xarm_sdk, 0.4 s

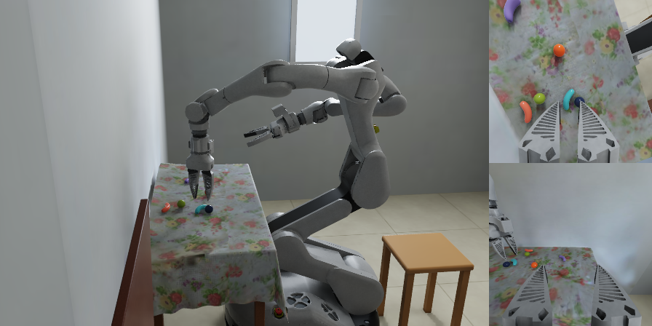R 358 -258 172, 93 0 -36, 1 -100 1, 119. L 571 92 64, 0 0 -100, -92 39 0, 46. Camera 573 1787 811, -9 -93 -34, -100 10 0
right.set_servo_cartesian([358.4, -258.4, 171.7, 177.8, -69.2, 2.6])
right.set_gripper_position(842)
left.set_servo_cartesian([570.6, 92.2, 63.5, 179.7, 0.2, -112.9])
left.set_gripper_position(327)

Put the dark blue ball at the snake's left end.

left.set_servo_cartesian([562.9, 100.1, 66.0, 180.0, 0.2, -95.6])
left.set_gripper_position(338)
